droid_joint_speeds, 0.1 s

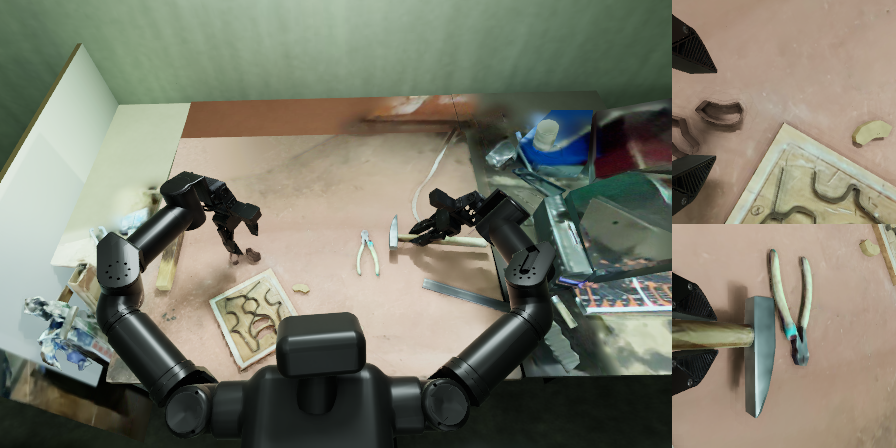R joints 77 -127 -54 -63 -60 -8 67, 544 -285 57, 6 64 -77, 100 -10 -1, 26. L joints 72 134 65 -75 25 -7 -79, 518 245 84, -11 -19 -98, -87 50 0, 74. Camera -124 -49 1155, 55 1 -83, -1 -100 -2

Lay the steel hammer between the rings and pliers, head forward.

[-0.11, 0.04, 0.00, -0.06, 0.00, 0.08, 0.06, 1.00, 0.00, 0.00, 0.00, 0.00, 0.00, 0.00, 0.00, 0.28]
